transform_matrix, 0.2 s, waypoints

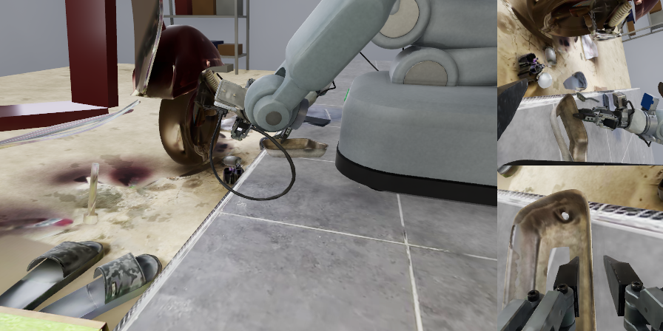R 237 -35 193, 29 60 -75, 36 -79 -49, 23. L 287 257 363, 48 -83 -28, -18 -41 89, 101. Camera 1 1078 578, 28 -88 -39, -95 -31 1
right matrix: 0.888 0.358 0.289 0.237 0.126 -0.793 0.596 -0.035 0.442 -0.493 -0.750 0.193; gripper: 0.023
left matrix: 0.857 -0.184 0.482 0.287 0.377 -0.414 -0.829 0.257 0.352 0.892 -0.285 0.363; gripper: 0.101

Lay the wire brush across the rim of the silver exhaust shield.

right matrix: 0.887 0.361 0.287 0.235 0.130 -0.793 0.596 -0.038 0.443 -0.491 -0.750 0.195; gripper: 0.029
left matrix: 0.857 -0.183 0.482 0.286 0.377 -0.414 -0.828 0.257 0.351 0.892 -0.286 0.362
